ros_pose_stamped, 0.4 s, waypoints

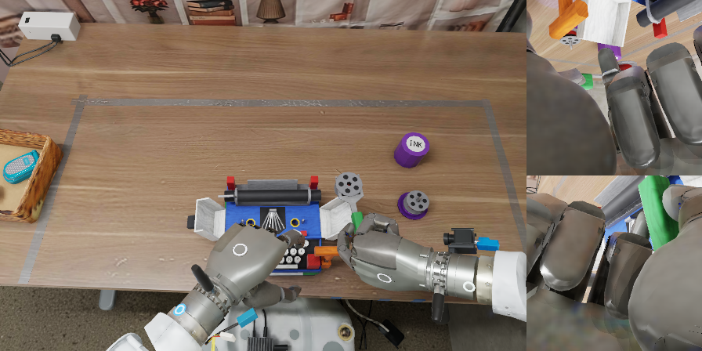R 383 -143 171, 87 10 -49, 10 -99 -2, 13, tips -57 -152 227, -57 -174 229, -30 -138 134, -6 -138 134, 8 -149 123. L 316 -27 166, 11 -38 -92, 98 -9 16, 57, tips -72 132 223, -72 202 224, -35 150 122, -17 156 123, 5 158 114. Camera 182 13 778, 44 1 -90, 1 -100 -1
right_pose: {position: {x: 0.3832, y: -0.1430, z: 0.1705}, orientation: {x: -0.862, y: -0.038, z: -0.504, w: 0.036}}
right_gripper: {position: 0.0134}
right_thumb: {thumb_x: -0.0573, thumb_y: -0.1516, thumb_z: 0.2274}
right_index: {index_x: -0.0565, index_y: -0.1742, index_z: 0.2288}
right_middle: {middle_x: -0.0300, middle_y: -0.1382, middle_z: 0.1336}
right_ring: {ring_x: -0.0061, ring_y: -0.1381, ring_z: 0.1345}
right_little: {little_x: 0.0080, little_y: -0.1491, little_z: 0.1230}
left_pose: {position: {x: 0.3157, y: -0.0273, z: 0.1663}, orientation: {x: 0.735, y: 0.648, z: -0.083, w: 0.182}}
left_gripper: {position: 0.0574}
left_thumb: {thumb_x: -0.0723, thumb_y: 0.1316, thumb_z: 0.2225}
left_index: {index_x: -0.0721, index_y: 0.2019, index_z: 0.2236}
left_middle: {middle_x: -0.0351, middle_y: 0.1502, middle_z: 0.1223}
left_ring: {ring_x: -0.0166, ring_y: 0.1557, ring_z: 0.1227}
left_little: {little_x: 0.0048, little_y: 0.1584, little_z: 0.1140}

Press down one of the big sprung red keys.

right_pose: {position: {x: 0.3918, y: -0.1946, z: 0.1708}, orientation: {x: -0.863, y: -0.008, z: -0.504, w: 0.020}}
right_gripper: {position: 0.0000}
right_thumb: {thumb_x: -0.0574, thumb_y: -0.1514, thumb_z: 0.2275}
right_index: {index_x: -0.0565, index_y: -0.1742, index_z: 0.2287}
right_middle: {middle_x: -0.0300, middle_y: -0.1383, middle_z: 0.1335}
left_pose: {position: {x: 0.3098, y: -0.0592, z: 0.1993}, orientation: {x: 0.767, y: 0.615, z: -0.087, w: 0.160}}
left_gripper: {position: 0.0604}
left_thumb: {thumb_x: -0.0719, thumb_y: 0.1324, thumb_z: 0.2225}
left_index: {index_x: -0.0721, index_y: 0.2018, index_z: 0.2236}
left_little: {little_x: 0.0047, little_y: 0.1584, little_z: 0.1139}
